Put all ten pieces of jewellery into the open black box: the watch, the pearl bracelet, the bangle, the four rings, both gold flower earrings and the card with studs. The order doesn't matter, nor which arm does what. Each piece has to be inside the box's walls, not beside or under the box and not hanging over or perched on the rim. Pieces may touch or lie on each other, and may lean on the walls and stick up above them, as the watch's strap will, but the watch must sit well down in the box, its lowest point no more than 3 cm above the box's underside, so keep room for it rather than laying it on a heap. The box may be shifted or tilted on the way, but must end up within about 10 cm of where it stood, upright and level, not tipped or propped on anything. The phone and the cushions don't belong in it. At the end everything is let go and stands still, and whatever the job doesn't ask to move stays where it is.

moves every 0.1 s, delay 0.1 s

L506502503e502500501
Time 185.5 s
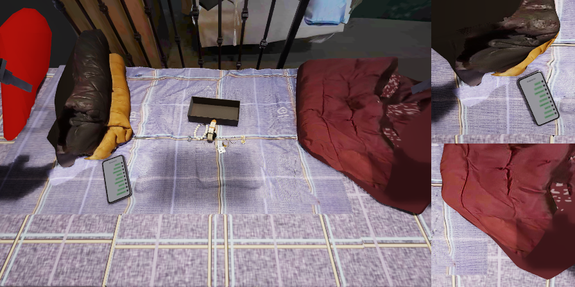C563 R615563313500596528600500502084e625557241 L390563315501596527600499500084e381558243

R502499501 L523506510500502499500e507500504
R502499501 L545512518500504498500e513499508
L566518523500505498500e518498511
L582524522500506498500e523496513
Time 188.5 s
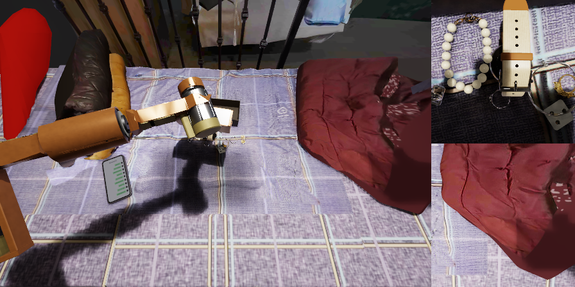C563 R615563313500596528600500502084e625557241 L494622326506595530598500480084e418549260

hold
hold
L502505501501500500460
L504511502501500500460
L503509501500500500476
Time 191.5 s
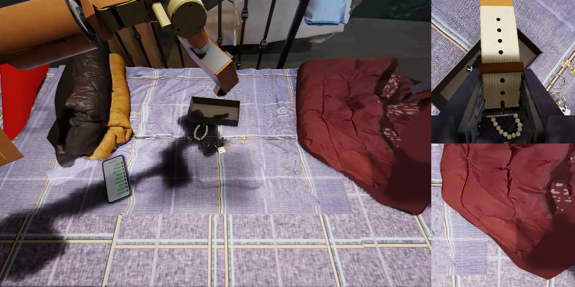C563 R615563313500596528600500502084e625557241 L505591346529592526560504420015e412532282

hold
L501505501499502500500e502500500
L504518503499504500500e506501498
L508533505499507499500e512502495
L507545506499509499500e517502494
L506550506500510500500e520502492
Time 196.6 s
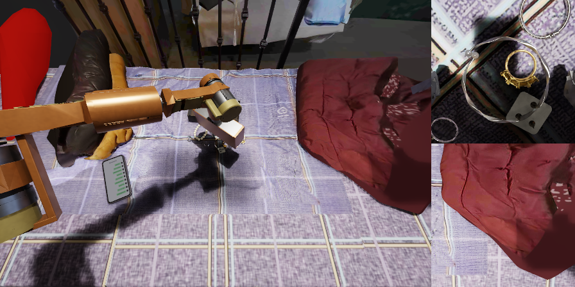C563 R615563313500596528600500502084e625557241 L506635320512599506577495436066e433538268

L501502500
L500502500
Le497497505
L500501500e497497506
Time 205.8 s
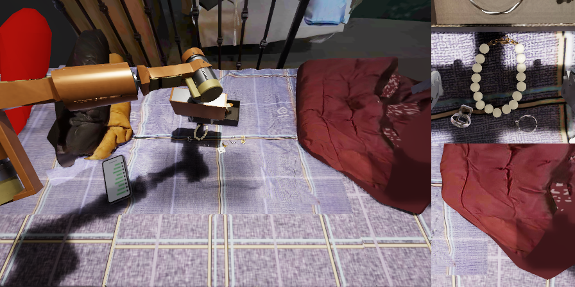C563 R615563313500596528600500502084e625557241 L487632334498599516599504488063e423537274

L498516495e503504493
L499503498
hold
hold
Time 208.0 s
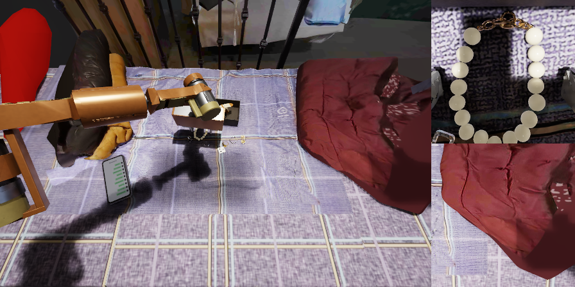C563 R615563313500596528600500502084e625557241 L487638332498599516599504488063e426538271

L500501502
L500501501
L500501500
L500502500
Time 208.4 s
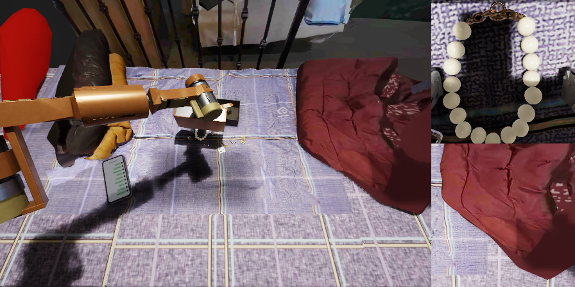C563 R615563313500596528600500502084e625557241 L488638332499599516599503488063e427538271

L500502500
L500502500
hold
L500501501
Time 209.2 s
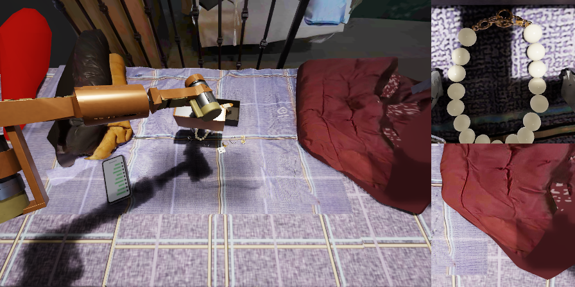C563 R615563313500596528600500502084e625557241 L487639333499599516599503489063e427537271

L500500500500500500495
L500500500500500500495
L500500500500500500495
L500500500500500500495
L500500500500500500495
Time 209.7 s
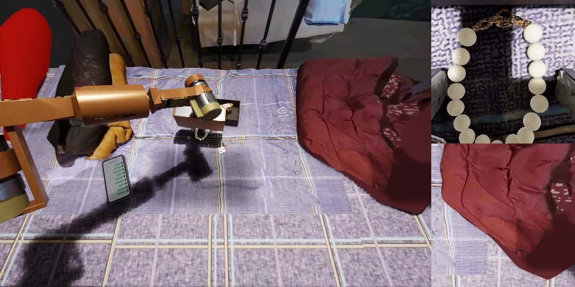C563 R615563313500596528600500502084e625557241 L487639333499599516599503489055e427537271

L500500500500500500495
L500500500500500500495
L500500500500500500495
L500500500500500500495
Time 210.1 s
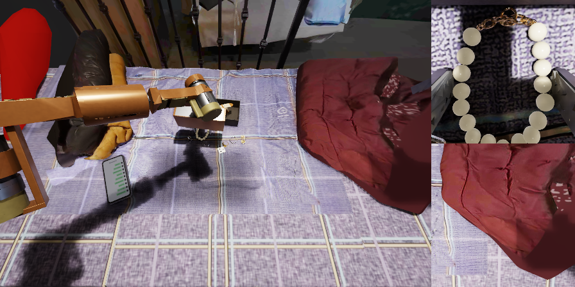C563 R615563313500596528600500502084e625557241 L487639333499599516599503489049e427537271

L500500500500500500495
L500500500500500500495
L499491499500500500507
L499483498
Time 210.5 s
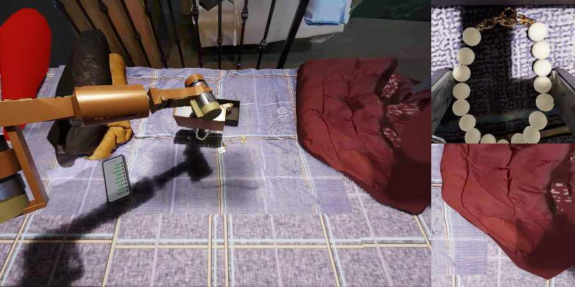C563 R615563313500596528600500502084e625557241 L488638332499599516599503488049e425538272

L499470502503506499500
L499460506505512498500
L498456515506514498500
L500455524507514498500
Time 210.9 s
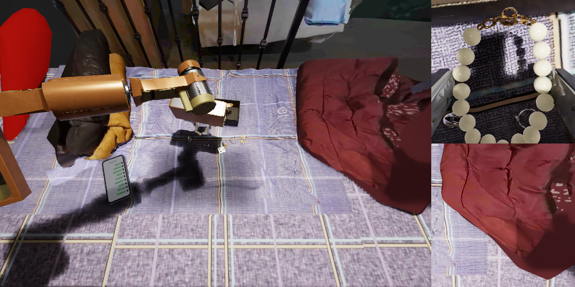C563 R615563313500596528600500502084e625557241 L488623334503598521596502474049e415537276

L501458533507514498500
L501463536506514498500
L501467538507513497500
L501472536507513497500
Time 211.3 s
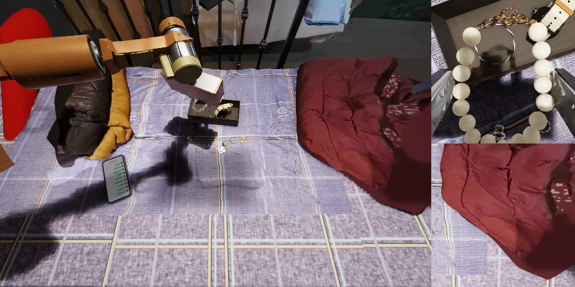C563 R615563313500596528600500502084e625557241 L489607349512595530589504454049e408532283

L500485520504508499500
L500496506
hold
hold
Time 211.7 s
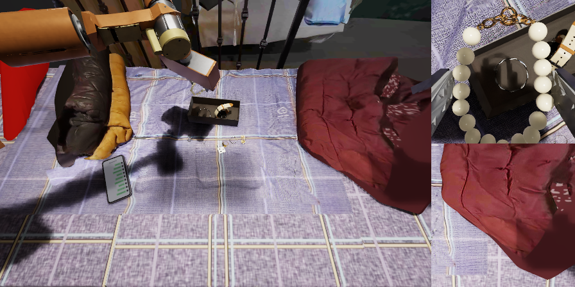C563 R615563313500596528600500502084e625557241 L488602356515593533586505449049e406530286

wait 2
L501507501e503501498
L503525502e511505494
L504545502499500500500e520509488
L503557500e525512483
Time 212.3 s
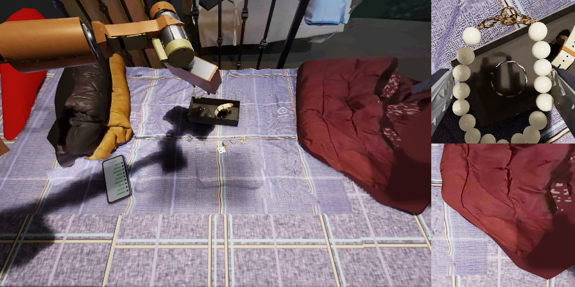C563 R615563313500596528600500502084e625557241 L489612357515593533586504448049e410531283

L500557497e526512481
L497548495e521510483
L497531496500501500500e514506489
L499512497e505502496
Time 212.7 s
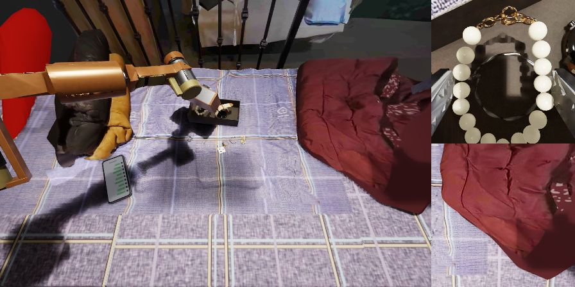C563 R615563313500596528600500502084e625557241 L487633355515594531585504448049e418535278

L500502499
hold
hold
hold
L500499500500500500514
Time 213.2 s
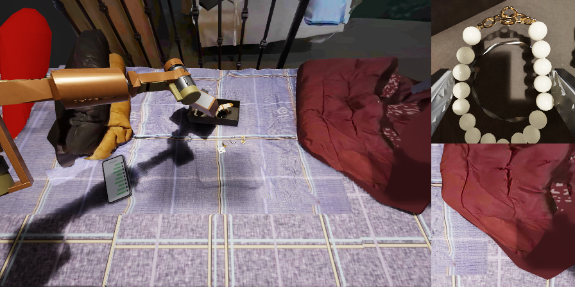C563 R615563313500596528600500502084e625557241 L487633355515594531585504448049e419536277

L500499500500499500512
L500492500
L500485499
L499475497495499503500
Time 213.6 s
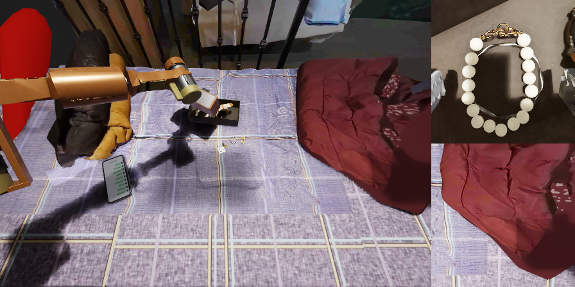C563 R615563313500596528600500502084e625557241 L490630353516594531585503447061e418535278

L497467494489498505500
L497460491488498505468
L495459487488498505468
L492462480487497505488
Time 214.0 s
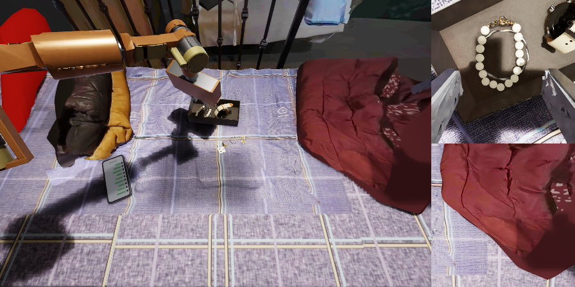C563 R615563313500596528600500502084e625557241 L487615349507599515586502450032e418529284

L491464477488497505500
L490471475488497505500
L491476475487498505500
L495487486493499503500
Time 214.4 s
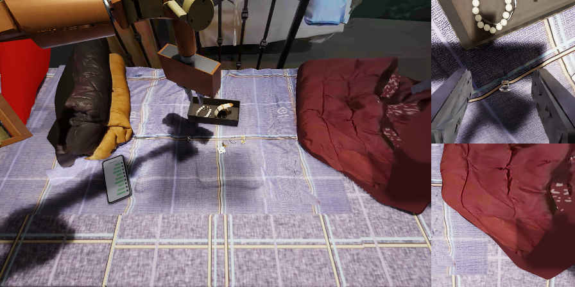C563 R615563313500596528600500502084e625557241 L482603338499600496588499453030e418525287

L499496497
hold
hold
hold
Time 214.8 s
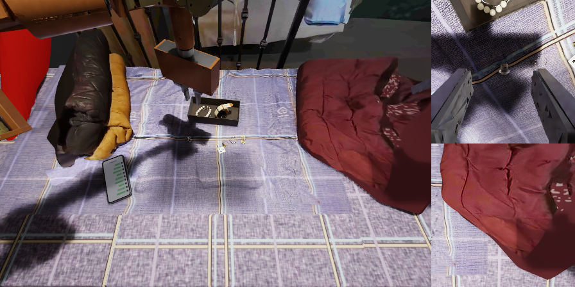C563 R615563313500596528600500502084e625557241 L482601338498600495588499453030e418526286

hold
L497520493e500509493
L491564476499499500500e497529475
L484595458e495542461
L485580460e494535465
L493536479e496516484
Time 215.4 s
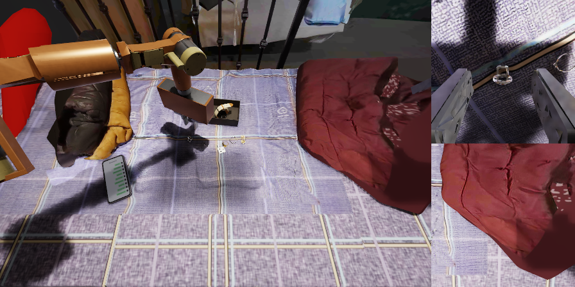C563 R615563313500596528600500502084e625557241 L476632324498600493589499455030e417535278

L498508495
hold
hold
hold
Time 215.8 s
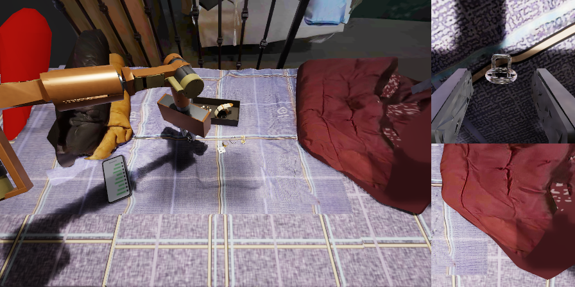C563 R615563313500596528600500502084e625557241 L476633324498600493589499455030e417538275

L500506500
L499512501
L500512501
L500506500500501499495
L501501499500501499495
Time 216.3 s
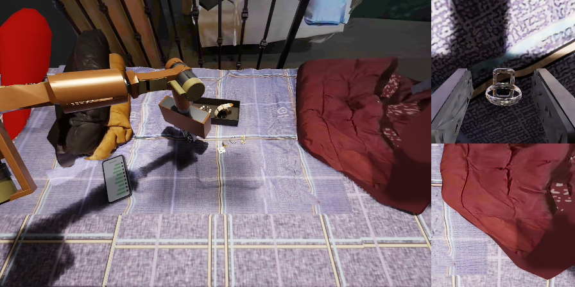C563 R615563313500596528600500502084e625557241 L477637325499600494589498454027e418538275

L499500500500500500495
L500500500500500500495
L500500500500500500495
L500500500500500500495
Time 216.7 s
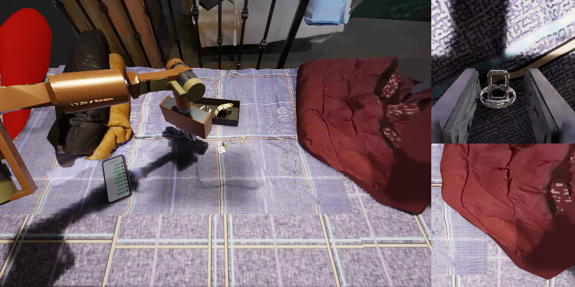C563 R615563313500596528600500502084e625557241 L477637325499600494589498454020e418538275

L500500500500500500495
L500500500500500500495
L500500500500500500495
L500500500500500500495
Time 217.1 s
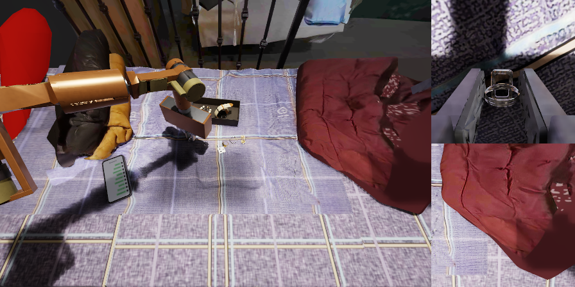C563 R615563313500596528600500502084e625557241 L477637325499600494589498454016e418538275

L500500500500500500495
L501492504500500500509
L503485508
L508478519505495496500
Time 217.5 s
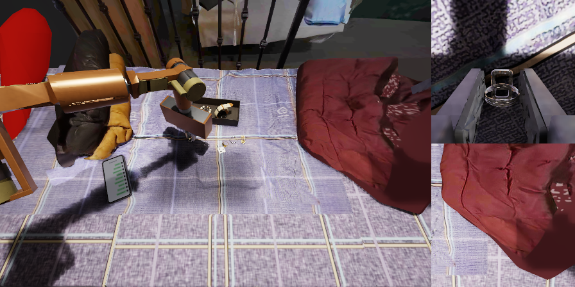C563 R615563313500596528600500502084e625557241 L478634325499600493588497453017e417538275

L513472529509489492500
L514471535511488490500
L516471537511488490500
L515473536510488490500
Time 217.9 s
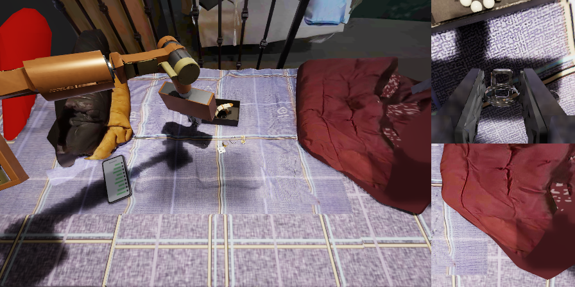C563 R615563313500596528600500502084e625557241 L485622338512599509594491468017e412537278

L514476534510488490500
L507487519506493494500
L502497504
hold
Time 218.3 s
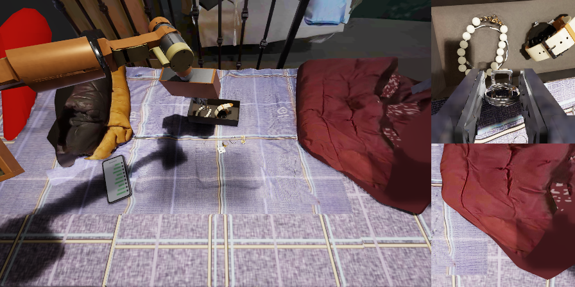C563 R615563313500596528600500502084e625557241 L488615348520596521596485477017e410536278

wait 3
L501505502501499499500e503501499
L504519507502497498500e509503495
L507532511503496497500e518504492
L506539511504495497500e521505489
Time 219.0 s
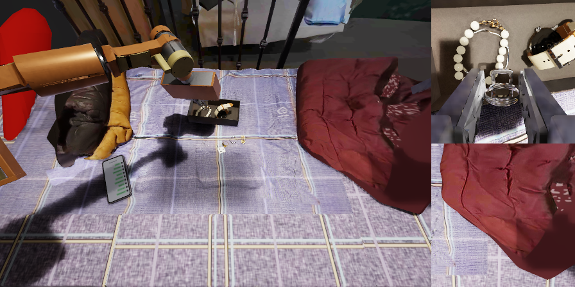C563 R615563313500596528600500502084e625557241 L488623352521595525597483481017e413537277

L505535506504496497500e519504489
L502524502502498498500e512503493
L501510501e506501497
L501502500
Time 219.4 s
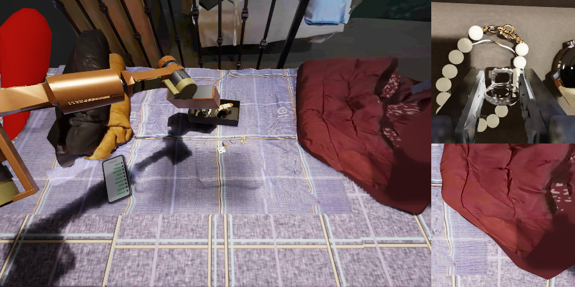C563 R615563313500596528600500502084e625557241 L489634353523593528597481484017e418539274

hold
hold
hold
L500500500500500500514
L500499500500500500510
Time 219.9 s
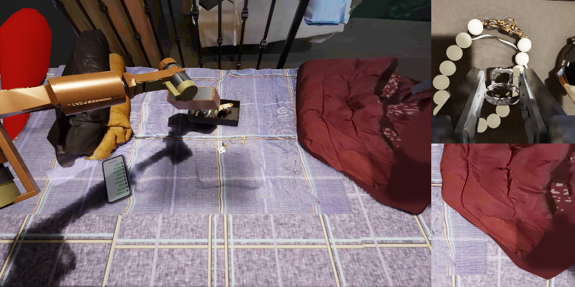C563 R615563313500596528600500502084e625557241 L489634353523593528597481484026e418539273

L500489500
L500481499
L499469493497506503500
L499460487493513507500
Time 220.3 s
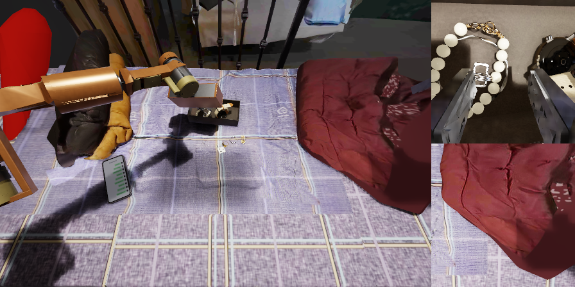C563 R615563313500596528600500502084e625557241 L490626350522594525597483480027e416538275

L501458478493515508500
L504457468493515508500
L501477481496508505500
L500494496
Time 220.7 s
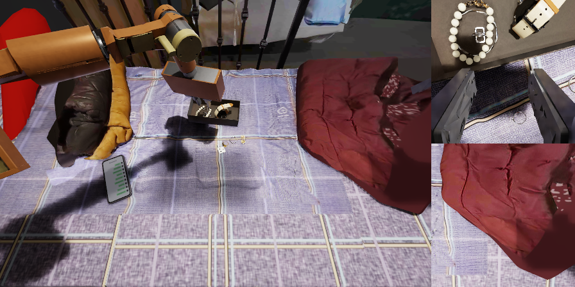C563 R615563313500596528600500502084e625557241 L493609342517598513592488463027e413535280

hold
hold
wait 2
L502509494499503501500e505501498
L505532478495509505500e519503492
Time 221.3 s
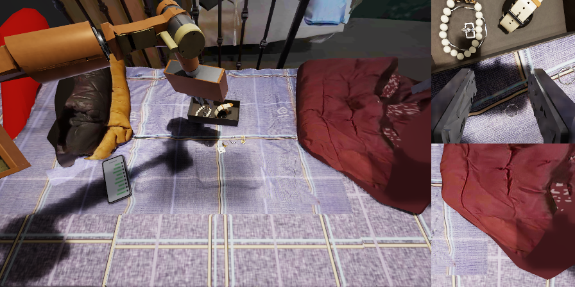C563 R615563313500596528600500502084e625557241 L492611341516598513592489462027e417535279

L507554460492515509500e534504485
L509559450491518509500e541504480
L506549455492516508500e537502480
L500532470495510506500e525500486
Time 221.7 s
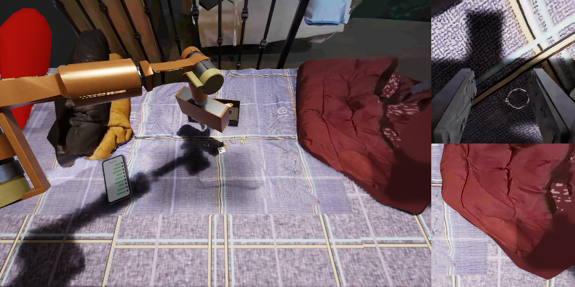C563 R615563313500596528600500502084e625557241 L492634324503600498582496442027e427536274

L501511487498504502500e509501494
L501501497
hold
hold
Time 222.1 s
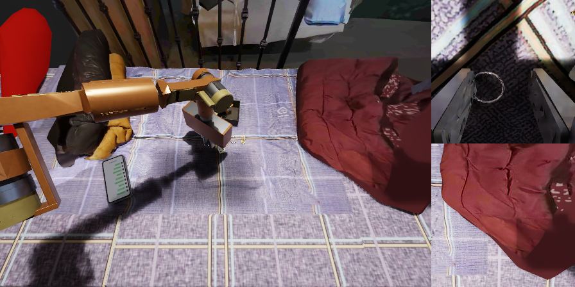C563 R615563313500596528600500502084e625557241 L494637319502600495579496439027e432536271

hold
L500501501
L499501501
L498501501
L498501501
L498501501
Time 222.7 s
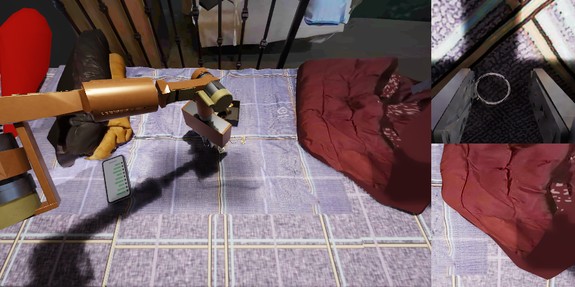C563 R615563313500596528600500502084e625557241 L493638320502600496579496439027e432536271

L498501501
L498501502
L498501502
Le494499504
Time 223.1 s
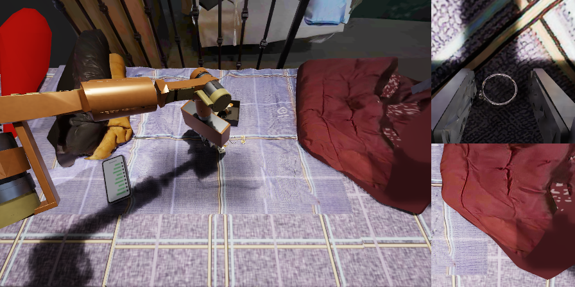C563 R615563313500596528600500502084e625557241 L493638320502600496579496439027e431536271

L500501500e495499504
L499502501
hold
L500501500
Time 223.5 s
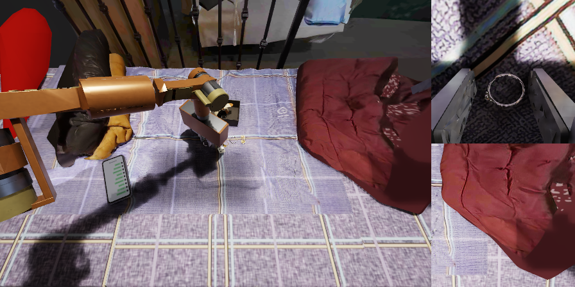C563 R615563313500596528600500502084e625557241 L491638321502600496579496439027e431535272

L500502500
L500502500
L500502500e497500502
hold
